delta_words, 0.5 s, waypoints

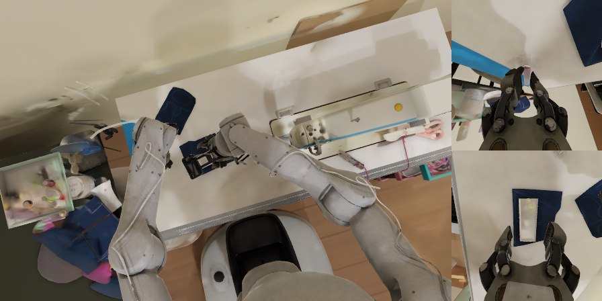R -57 1069 51, -37 91 -20, -46 0 89, 70. L -226 1105 17, -13 93 -34, 93 0 -37, 11. Camera 1132, 0 100 7, 100 0 0

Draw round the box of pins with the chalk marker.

R left 1 down 17 near 1 tipaway 0 open 1 L down 5 away 1 tipaway 0 close 11
